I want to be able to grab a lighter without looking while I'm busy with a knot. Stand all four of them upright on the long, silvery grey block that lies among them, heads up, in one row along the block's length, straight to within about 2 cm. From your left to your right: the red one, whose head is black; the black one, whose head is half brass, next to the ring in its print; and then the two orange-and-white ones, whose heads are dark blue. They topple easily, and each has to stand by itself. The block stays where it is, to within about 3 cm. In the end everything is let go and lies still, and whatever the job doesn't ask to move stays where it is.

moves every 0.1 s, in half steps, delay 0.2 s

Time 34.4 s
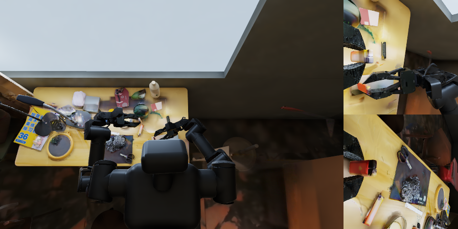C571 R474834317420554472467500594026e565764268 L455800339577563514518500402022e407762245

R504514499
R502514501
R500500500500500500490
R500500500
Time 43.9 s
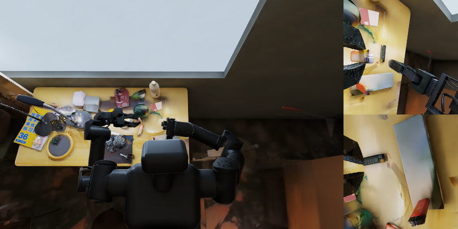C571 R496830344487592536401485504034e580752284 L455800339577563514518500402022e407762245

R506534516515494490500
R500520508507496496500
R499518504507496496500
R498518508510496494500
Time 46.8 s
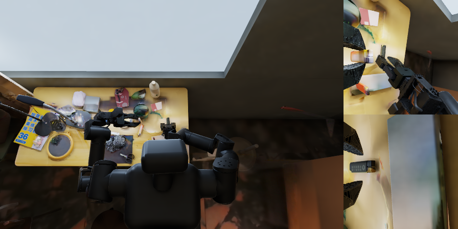C571 R498846350497585553400500495047e572756282 L455800339577563514518500402022e407762245

R502502499500502500461
R502502501500502500469
R502502501500500500488
R504502501500500500488
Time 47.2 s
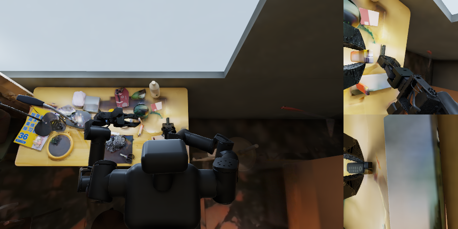C571 R498846349497585553400499495021e572756282 L455800339577563514518500402022e407762245

R504500501500500500488
R504500501
hold
hold
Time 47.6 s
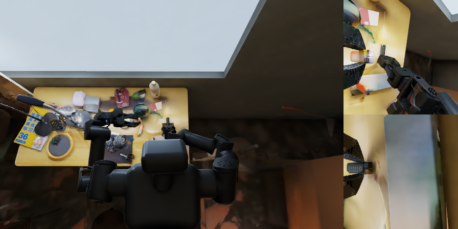C571 R498846350497585553400499495021e572756282 L455800339577563514518500402022e407762245

hold
R499472498495504505490
R499444496490510508490
R491408489484516514490
R483388477480520521490
R475384464479522523490
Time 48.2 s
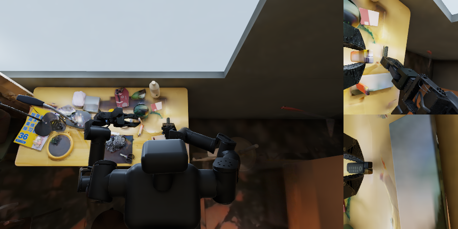C571 R499838346496589545400495503021e575755282 L455800339577563514518500402022e407762245

R474396450477522523490
R480440468486512515490
R493480494497504503490
hold
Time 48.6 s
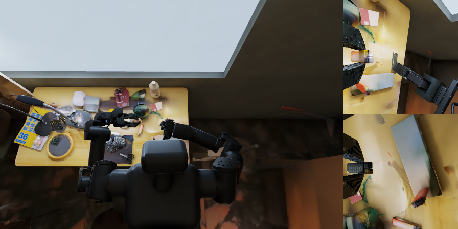C571 R494818339488593534403482517021e579754281 L455800339577563514518500402022e407762245

hold
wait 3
R497504495495502503490e499502496
R490514485484510512490e493510486
R481524470469522523490e486520474
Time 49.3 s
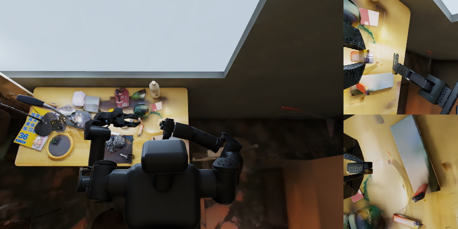C571 R494818338489594533403482519021e578755280 L455800339577563514518500402022e407762245

R474532458454534531490e477528461
R468532450443542541490e472534449
R465530445435550549490e471536438
R467526446430558552490e469534430
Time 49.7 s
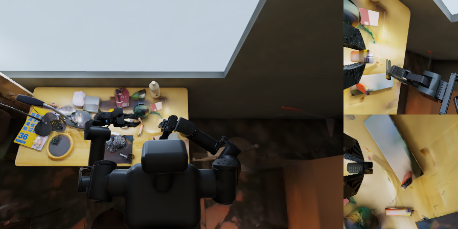C571 R489823331472596507415472545021e575759274 L455800339577563514518500402022e407762245

R474520451430562552490e468532425
R484514460433560550490e471526424
R498512470439558548490e474520427
R507510481450554540490e478514434
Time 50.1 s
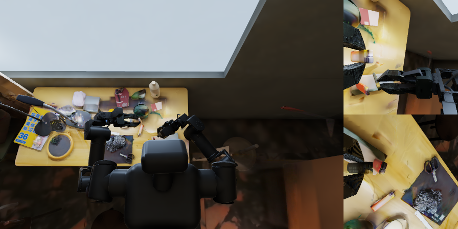C571 R483826321436575483453480586021e570764261 L455800339577563514518500402022e407762245

R514510487461542529490e483508448
R510508492476526518490e489504470
R504504499490510508490e495502488
hold
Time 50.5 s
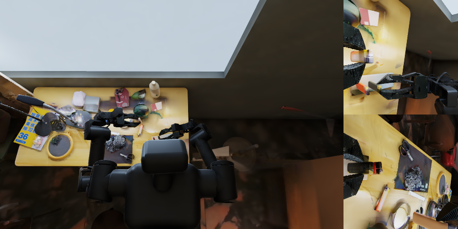C571 R484828318417554486483499599021e566767251 L455800339577563514518500402022e407762245

R499496504
R501496504
R501498504
hold
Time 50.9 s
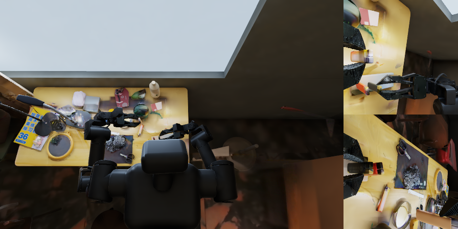C571 R484828318417553486484501599021e566767250 L455800339577563514518500402022e407762245

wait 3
R500504500
R500510500
R500510500
R498510499e529494514
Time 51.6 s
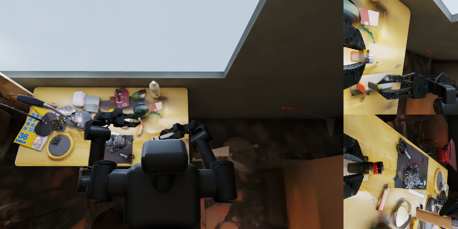C571 R485829319417553486484500599021e566767251 L455800339577563514518500402022e407762245

R498510499e533492517
R509516498
R504512499
R500510500
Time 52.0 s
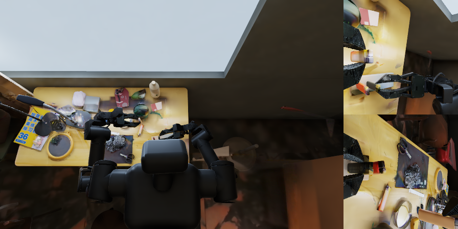C571 R484830319416553486484500599021e569766253 L455800339577563514518500402022e407762245

R501510498e518494511
R500510500e522494512
R507516498
R500500500500500500490
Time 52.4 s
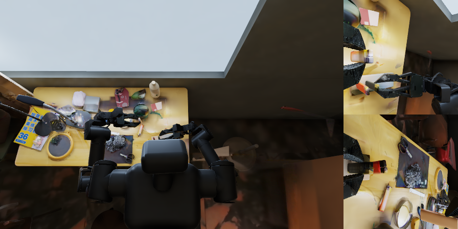C571 R484831319416552486484500599021e570765255 L455800339577563514518500402022e407762245

hold
hold
hold
hold
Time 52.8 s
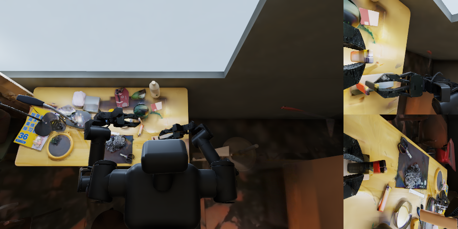C571 R483831319416552486484500599021e571765255 L455800339577563514518500402022e407762245

R502502499500498500527
R502500501500498500527
R508492502500500500523
R514482502500500500510
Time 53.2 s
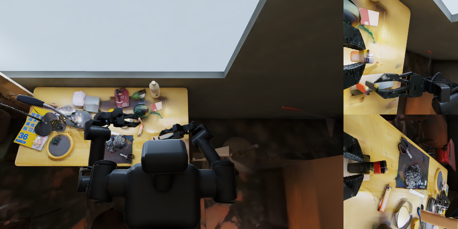C571 R484831319416552486483500599038e572765255 L455800339577563514518500402022e407762245

R546452506e548486492
R572426511e566478487
R589426510
R587434501
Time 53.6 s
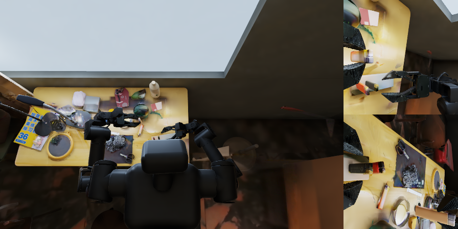C571 R491822320416552486484500599047e578763254 L455800339577563514518500402022e407762245

R588442497
R589442499
R589440499
R589440499
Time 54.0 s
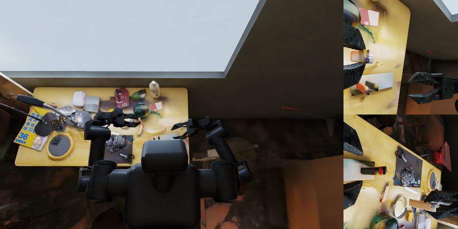C571 R508808321416552486483500599047e591757250 L455800339577563514518500402022e407762245

R589440499
R589442499
R587440499
R587440499
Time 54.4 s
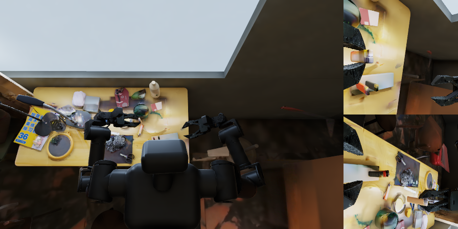C571 R526795321416552486483500599047e600751247 L455800339577563514518500402022e407762245

R554466500
R520492501
hold
hold
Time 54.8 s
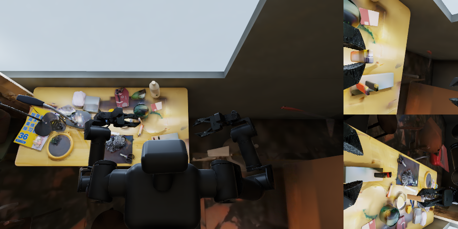C571 R537788321416552486484500599047e606746245 L455800339577563514518500402022e407762245

hold
L510504501e502500501
L538516504501500498490e505502503
L576532504e509504506
L609546496499504496490e514506510
L633556484499506496490e517508513
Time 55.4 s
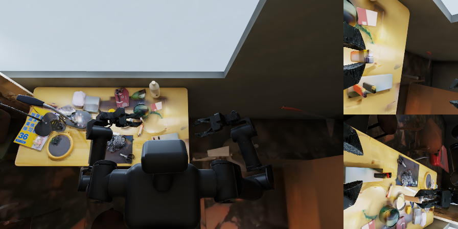C571 R537788321416552486483500599047e606746245 L462803341577562515519500402022e408763245

L645564471497506497490e518508511
L649568453496506499490e518508509
L640566443498506501490e519508507
L626560433499506502490e517506505
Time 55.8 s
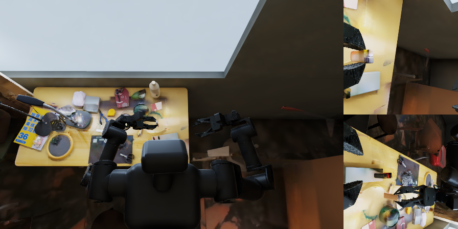C571 R537788321416552486483500599047e606746245 L489816337578561514517500401022e411764247

L605552435499506502490e514504504
L576542442498506501490e509504505
L545524463e505502503
L519510484e504500501
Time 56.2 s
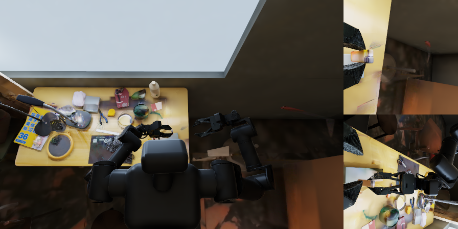C571 R537788321416552486483500599047e606746245 L510826325577562511514500401022e414765248

L505502497
hold
hold
hold
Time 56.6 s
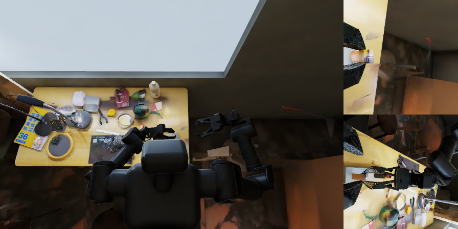C571 R537788321416552486483500599047e606746245 L512828323577562510514500401022e414765249

L500504500
L500508500
L500510500
L500506500
L500506500
L502508501
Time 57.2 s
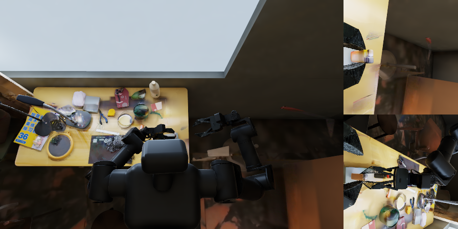C571 R537788321416552486483500599047e606746245 L512829323577562510514499401022e414766249

L502510501
L502508501
L500508500
L500508500
